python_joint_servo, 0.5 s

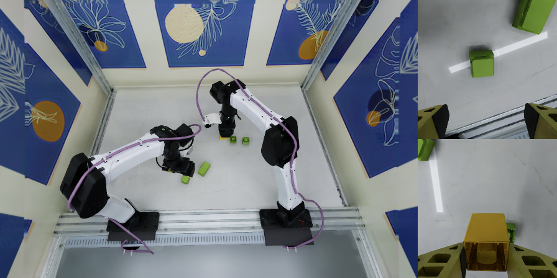R joints 32 125 118 -84 -5 -60, 350 -74 124, -7 7 -100, 100 2 -6, 30. L joints -42 88 63 -65 9 -23, 174 112 97, -12 -11 -99, -30 -94 14, 63. Camera -113 -5 851, 51 0 -86, -2 -100 -1
right.servo_j([0.558, 2.185, 2.063, -1.466, -0.094, -1.041])
right.gripper.move(0.030)
left.servo_j([-0.729, 1.538, 1.104, -1.138, 0.164, -0.410])
left.gripper.move(0.063)

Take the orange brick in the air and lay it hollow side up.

right.servo_j([0.581, 2.271, 2.029, -1.479, -0.004, -0.989])
right.gripper.move(0.024)
left.servo_j([-0.864, 1.578, 1.046, -1.228, -0.040, -0.548])
